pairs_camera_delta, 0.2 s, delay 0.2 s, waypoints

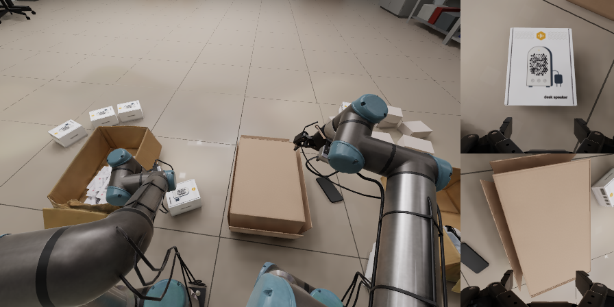R 286 0 772, -16 35 92, -91 -42 0, 87. L -331 200 959, 21 61 77, 36 68 -64, 88. Camera 948, 1 -69 -72

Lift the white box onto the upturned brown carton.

R: position x=-122 y=-9 z=+97 rotation rx=-13.3 ry=+0.9 rz=+18.3 | L: position x=+0 y=+0 z=+0 rotation rx=-0.2 ry=+0.1 rz=+0.0
